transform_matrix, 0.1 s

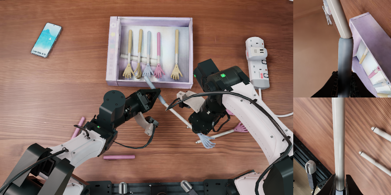R 182 -121 124, -31 22 -93, 65 -66 -37, 8. L 302 2 127, 56 -76 -33, 7 43 -90, 11. Camera 40 30 906, 30 0 -95, -2 -100 -1
right matrix: 0.696 0.650 -0.306 0.182 0.715 -0.664 0.218 -0.121 -0.061 -0.371 -0.927 0.124; gripper: 0.008
left matrix: -0.823 0.067 0.564 0.302 -0.485 0.435 -0.759 0.002 -0.296 -0.898 -0.326 0.127; gripper: 0.011

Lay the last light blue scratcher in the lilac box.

right matrix: 0.690 0.656 -0.307 0.183 0.722 -0.655 0.224 -0.120 -0.054 -0.376 -0.925 0.124; gripper: 0.000
left matrix: -0.837 0.062 0.544 0.296 -0.467 0.438 -0.768 -0.002 -0.286 -0.897 -0.338 0.124; gripper: 0.000
